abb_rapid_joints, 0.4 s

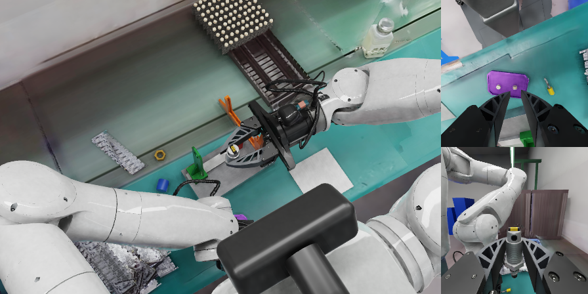R joints -7 -15 -38 -111 67 -40 43, 269 -65 302, 0 100 1, 100 0 0, 24. L joints 7 -78 44 -119 36 14 -53, 202 -4 50, 14 -13 -98, 34 94 -7, 29. Camera 37 84 1071, 31 -17 -93, -48 -88 0
T_ROB_R: MoveAbsJ [-7.4,-15.4,-37.8,-111.5,67.3,-39.8,42.8], vmax, fine, tool0;
T_ROB_R: g_MoveTo 23.7;
T_ROB_L: MoveAbsJ [7.3,-77.6,44.2,-118.6,36.4,14.5,-52.8], vmax, fine, tool0;
T_ROB_L: g_MoveTo 29.1;

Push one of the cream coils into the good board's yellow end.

T_ROB_R: g_MoveTo 0.0;
T_ROB_L: MoveAbsJ [7.9,-78.3,44.6,-117.3,36.6,13.8,-52.5], vmax, fine, tool0;
T_ROB_L: g_MoveTo 19.7;
